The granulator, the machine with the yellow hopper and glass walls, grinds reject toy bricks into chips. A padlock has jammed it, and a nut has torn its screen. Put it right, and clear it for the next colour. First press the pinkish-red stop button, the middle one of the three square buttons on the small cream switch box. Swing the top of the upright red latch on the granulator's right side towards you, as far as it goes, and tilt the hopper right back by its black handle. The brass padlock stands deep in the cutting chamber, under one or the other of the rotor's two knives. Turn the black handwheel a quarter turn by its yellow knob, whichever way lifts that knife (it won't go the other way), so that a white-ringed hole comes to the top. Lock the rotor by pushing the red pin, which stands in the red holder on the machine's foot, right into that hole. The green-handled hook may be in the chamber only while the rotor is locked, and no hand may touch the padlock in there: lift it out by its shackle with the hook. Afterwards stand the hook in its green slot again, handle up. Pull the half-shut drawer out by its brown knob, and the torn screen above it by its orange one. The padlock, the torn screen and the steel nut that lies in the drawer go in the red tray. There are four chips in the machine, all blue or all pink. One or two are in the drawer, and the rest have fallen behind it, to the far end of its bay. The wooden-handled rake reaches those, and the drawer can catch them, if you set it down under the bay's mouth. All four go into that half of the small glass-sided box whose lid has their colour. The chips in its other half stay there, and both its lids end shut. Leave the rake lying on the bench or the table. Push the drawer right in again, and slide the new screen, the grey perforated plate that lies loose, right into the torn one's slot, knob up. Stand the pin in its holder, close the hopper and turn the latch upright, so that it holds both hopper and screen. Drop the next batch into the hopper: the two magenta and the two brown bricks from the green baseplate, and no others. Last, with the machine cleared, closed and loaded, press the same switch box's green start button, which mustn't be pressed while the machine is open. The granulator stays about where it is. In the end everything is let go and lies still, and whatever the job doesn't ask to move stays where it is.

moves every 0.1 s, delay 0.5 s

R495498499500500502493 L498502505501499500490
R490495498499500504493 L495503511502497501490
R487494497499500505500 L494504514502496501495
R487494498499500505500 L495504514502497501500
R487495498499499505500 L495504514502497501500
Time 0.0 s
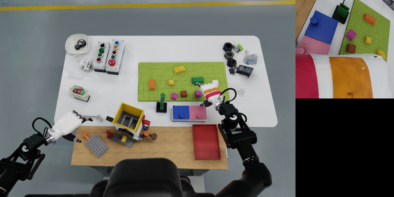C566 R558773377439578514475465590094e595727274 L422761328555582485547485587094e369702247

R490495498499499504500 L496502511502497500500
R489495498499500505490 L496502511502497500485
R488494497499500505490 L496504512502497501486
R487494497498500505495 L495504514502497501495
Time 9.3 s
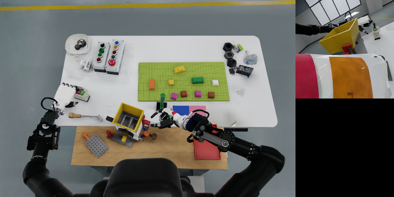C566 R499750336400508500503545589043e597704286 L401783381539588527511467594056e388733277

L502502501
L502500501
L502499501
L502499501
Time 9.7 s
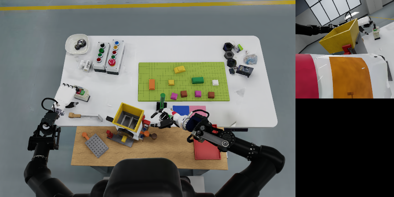C566 R499750336400508500503545589043e597704286 L401785381539588527511466594056e389733277

hold
hold
hold
hold
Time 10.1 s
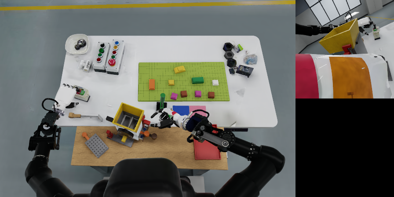C566 R499750336400508500503545589043e597704286 L401785381539588527511466594056e390734277

hold
L501494500
L500488500
L497485500
Re500488503 L495485499
Re499485504 L496488499
L499490497
L503490494
L504489492
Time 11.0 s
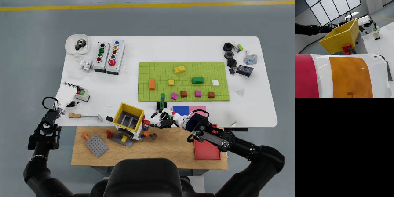C566 R499750336400508500503545589043e597704286 L402782381539588526512467594056e388733277

L503489492500500500500
Re499487503 L502490493
Re499487503 L504491492498501498494
R501499501 L506493491496502495494
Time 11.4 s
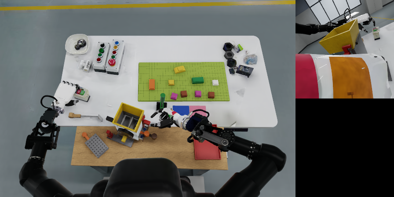C566 R499750336400508500504545589043e597701287 L403778381539588527512467594056e386731275

L506493491496503495500
L506493491496502496500
L507492491496502496500
L504494494498502497500
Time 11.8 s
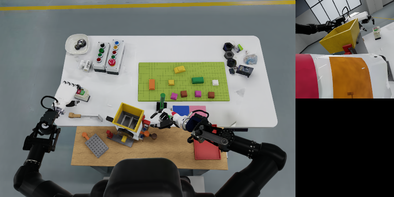C566 R499750335400508499503545589043e597700287 L406774378540588526512467594055e383729271

Re499491502 L504495494497502496500
Re499490502 L506494492496502495500
L507493492496503495500
L507493491495503495500
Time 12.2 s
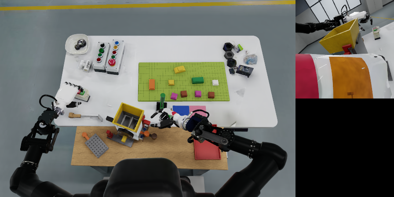C566 R499750335400508500503545589043e597698287 L410771374547586518514472595051e381727270

L506493493496502496500
L507491494496502495500
L508492493495503495500
L508491493496503495500
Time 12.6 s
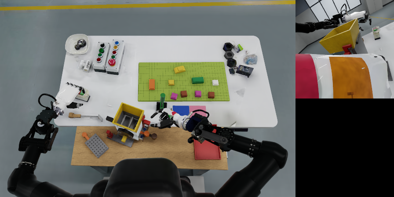C566 R499750335400508500503545589043e596696288 L413769371553584512516476596051e380725269

L508491493496502494500
L506493494496502496500
Re499494501 L506494494496502496494
Re499494502 L507491494496503495494
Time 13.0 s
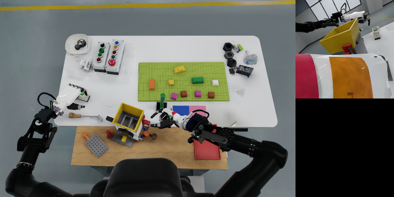C566 R499750335400508499503545589043e596696288 L416767368559580503519482597051e379724269

L508491492495503494500
L507491493495502494500
L505494495497502496500
L506493495497502496500
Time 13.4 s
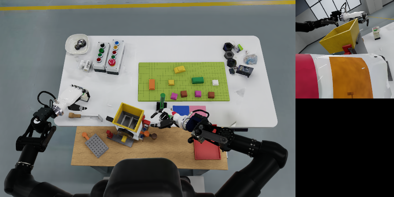C566 R499750335400508500503545589043e596696288 L420765365565576495521488597050e378723269

L507492494496502495500
L508491493495503494500
L508491493495503494500
L505493495497502496500
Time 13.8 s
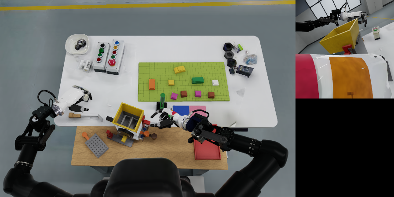C566 R499750335400508500503545589042e596695288 L424762361570570487525493597045e378722269

L506493495497502496500
L507492493496503495500
L508491493496503494500
L508492493495503494500
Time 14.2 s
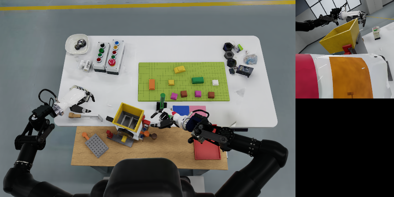C566 R499750335400508500503545589042e596694289 L427760358574563479529498596045e378722270

L507494495496502495500
R498502500 L507494495497502495500
R495504499 L508494493496503495500e499496502
R492505498 L509493492495503495500e499496502
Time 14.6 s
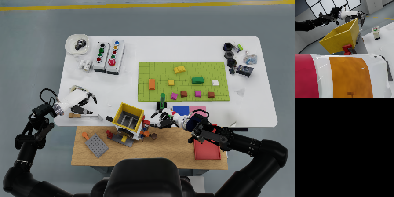C566 R499750335400508500503545589042e596694289 L431758355577557472533502594045e378721270

R492505498 L507491494496502495500
R493505498 L506493495497502495500
R494506499 L508494494496503495500
R495507500 L509493493495503495500
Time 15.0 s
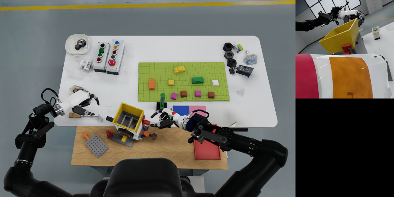C566 R498750335400508500504545589042e596695289 L434755351580549465537505593045e379721271

R496508500 L509493492495503494500
R496508500 L509493492495503494500
R496507500 L508495494496502495500
R497504500 L508496495497502496500
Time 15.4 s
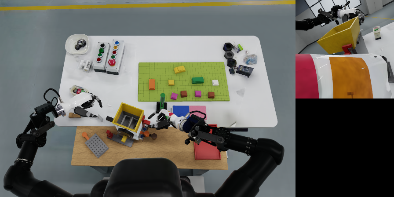C566 R496752335400508500503545589042e594696291 L438753348582541459542508591045e379721271

R499502500 L508496494497502497500
L508496493497502497500
L507497494497501497500
L506498495497501497500
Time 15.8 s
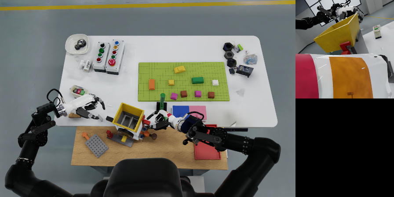C566 R494754335400508500503545589042e593698292 L441750345582531452546512588045e379722272

L506498496498501498500
L506498496498501498500
L504499497
L503500498
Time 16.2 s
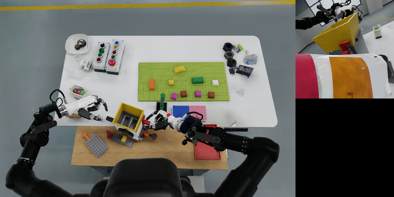C566 R493755335400508500503545589042e592698292 L445748342582525449550513586045e380722272

L504501498499500499500
L504501498
L504501498
L503501498
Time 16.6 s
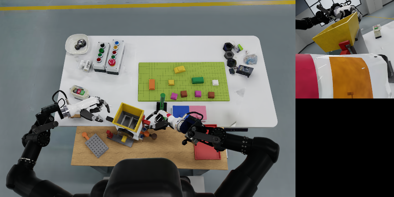C566 R494755335400508500504545589042e592698292 L447748340582521447552514584045e380723272

L503501499
L503501499
L503500499
L503500498
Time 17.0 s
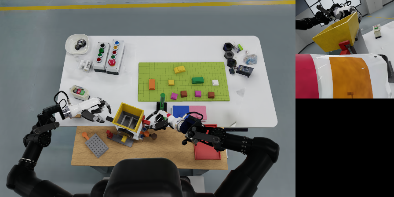C566 R494755335400508500503545589042e592698292 L449748339582520446552514584045e380723272

L503501498
L502501499
L502501499
L503500499
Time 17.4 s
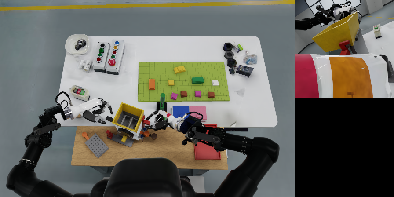C566 R493755335400508500503545589042e592698292 L450748339582520446552515584045e380724272

L502500499
Le502506498
Le502506499
L501503499
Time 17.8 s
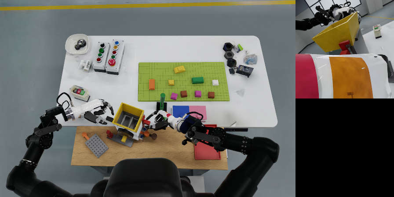C566 R493755335400508500503545589042e592698292 L452748338582520446552515584045e380724271

L500502499
hold
hold
hold
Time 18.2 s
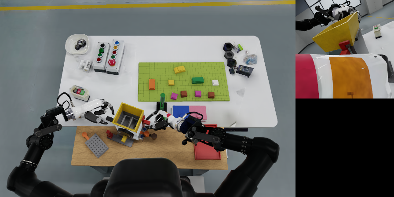C566 R493755335400508500503545589042e592698292 L452748338582520446552514584045e380725271

hold
hold
hold
R500500500500500500466 L500500500500500500465
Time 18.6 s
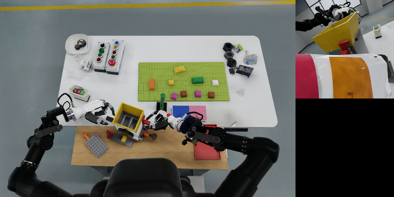C566 R493755335400508500503545589042e592698292 L453748337582519446552515584045e380726270

R500500500500500500466 L500500500500500500465
R500500501500500500490 L500500500500500500489
R500500500500500500490 L500500500500500500495
R500500500500500500490 L500500500500500500495
L500500500500500500495
R499501497
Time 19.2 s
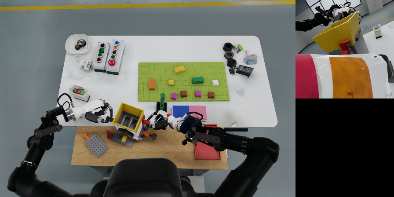C566 R493755335400508499503545589021e592698292 L452748337582519446552515584019e380726270

R498502494
R497502491
R496503489
R497503491
R497504492
R498504493
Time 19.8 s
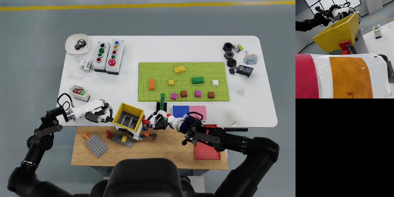C566 R493755335400508500504545589021e592698292 L452748337582519446552515584017e380726270

R498505493
R498505494
R498505495
R499504496
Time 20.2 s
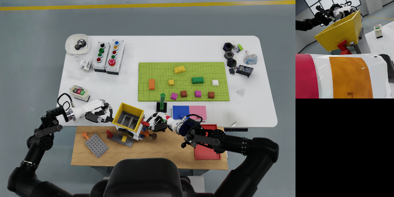C566 R493755333400508500504545589021e592699292 L452748337582519446552515584017e380726270

R499503497
R500502498
R500503498
R499504498
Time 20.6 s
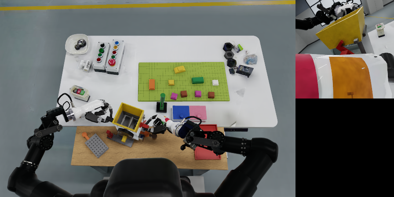C566 R492757330400508499503545589021e592700292 L452748337582519446552515584017e380726270

R499504497
R500504498
R500503499
R500504498e501508498
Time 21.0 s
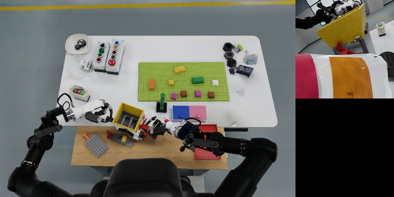C566 R491758329400508499503545589021e592701292 L452748337582519446552515584017e380726270

R500504499e501508497
R500502499
hold
hold
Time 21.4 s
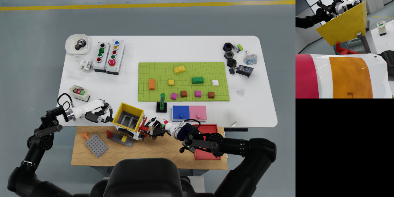C566 R491759328400508499503545589021e591702292 L452748337582519446552515584017e380726270

hold
R500501500500501500523 L501495503
R500501500500501500523 L501489505
R500501500500500500514 L502484507
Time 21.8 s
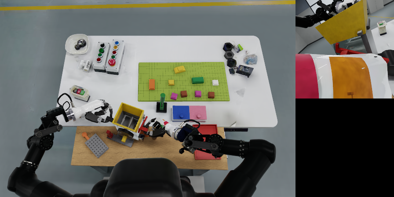C566 R491760328400508499503545589021e592703292 L452748337582519446552515584017e380725270

R500500500500500500505 L502483508
L501489506
R506499501 L502490507
R512498501501499500500 L503489509
R515498502 L503488511
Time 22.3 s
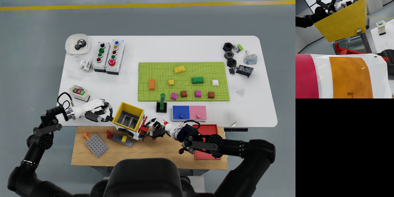C566 R491760328400508500504545589033e592704292 L453746338582519446552516584017e380725271

R516498503501499499500 L503489511
R515498503 L503489511
R513495507503497498500 L504490513e502491512
R510494511506495497500 L505491514e503490513
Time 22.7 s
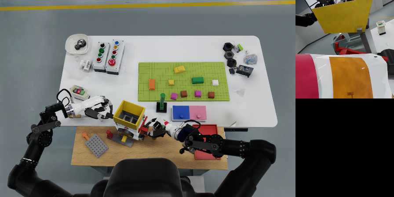C566 R492760328400508500503545589034e592703291 L453742340582519446552515584017e381724273

R509493514507495497500 L504492514
R509493513506495497500 L505493514
R508494511505496497500 L504494513
R507494511505496497500 L504496514
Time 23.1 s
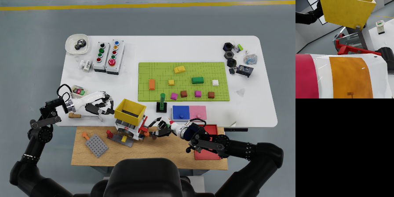C566 R497759328400509497502544590034e596700288 L455738343582519446552515584017e382723277

R506493512505495497500 L505497515
R506492513506495497500 L505498515e507491514
R505492513506495497500 L505499515e507490514
R505494511505495497500 L504499513
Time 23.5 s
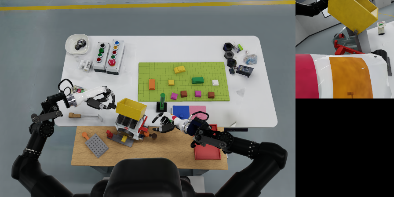C566 R501757332401514491496537593034e597697287 L457734348582519446552515584017e384720281

R505493512505495497505 L504501514
R504493513506494496505 L505503515
R504492514506494496500 L505503515
R503492514506494496500e497499503 L505504515
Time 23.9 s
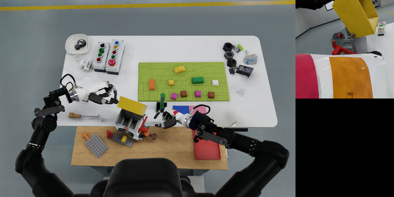C566 R503755336403519485491530595034e597694288 L459733353582518446552514584017e387719286

R502494510504496498500e498501502 L504503511
R501494510504496498500 L503503508
R501494512505494497500 L502503507
R501492515506494496500 L502504507
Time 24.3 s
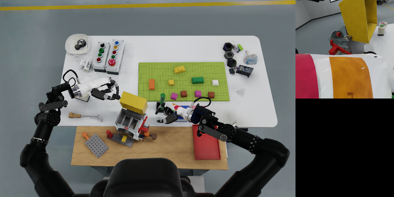C566 R505752341406526478485524596036e596692289 L461733358582519446552514584017e391718291

R501493514505494496500 L502504507
R501494510504496497500 L501503506e504493505
R500495511504495497505 L501502503e501493503
R499496513505493497505 L500501502
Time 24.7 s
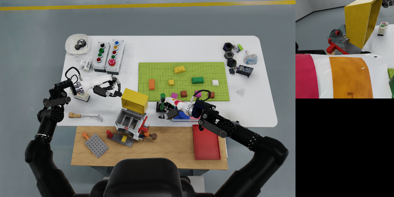C566 R506750345409532473478519596036e595691290 L462734362582519446552514584017e394717294

R498495516506493497500 L500501502
R498495515506493496500 L500501502
R498497508503496498500 L500501502
R497498508504494498500 L500501502
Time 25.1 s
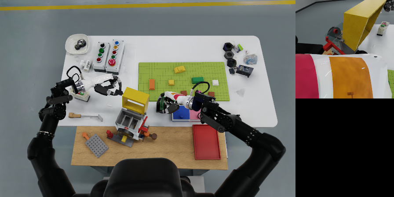C566 R507748350413538469472514595036e592690292 L463735364582518446552514584017e396716296

R496500509505491497500 L500501502
R495499512506491497500 L500501502
R496499508504494498500 L500501502
R498501506504494497500 L500501502
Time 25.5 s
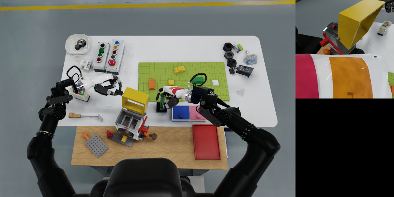C566 R507747355418545464464508593037e588689295 L463735364582518446553514584017e396716296

R500503506505492497500 L500501502
R500503507505492497500 L500501502
R500503506504493497500 L500501502
R500503504503495498500 L500501502
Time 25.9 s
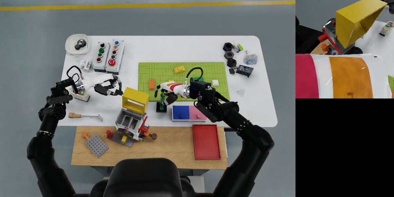C566 R506747359424551459454504589037e584689298 L463735364582518446553514584017e396716296

R501504503502497498500 L500501502
R502504503501497498500 L500501502
R501503503501497499500 L500501502
R501503502501498499500 L500501502
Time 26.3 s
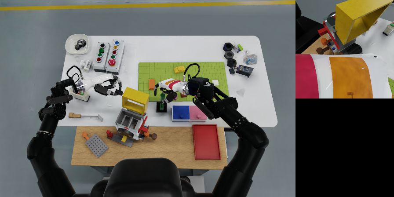C566 R506748361431557455445501584037e581689300 L463735364582518446553514584017e396716296

R502503502501498499500 L500501502
R502503502501498499500 L500501502
R502503502501498499500 L500501502
R501502502501498499500 L500501502
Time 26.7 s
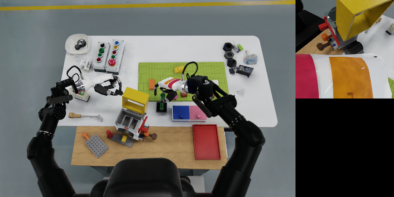C566 R507750363436560453441500581037e579690302 L463735364582518446553514584017e396716296

R501502502501498499500 L500501502
R501502502501498499500 L500501502
R501503502501498499500 L500501502
R501502502501498499500 L500501502
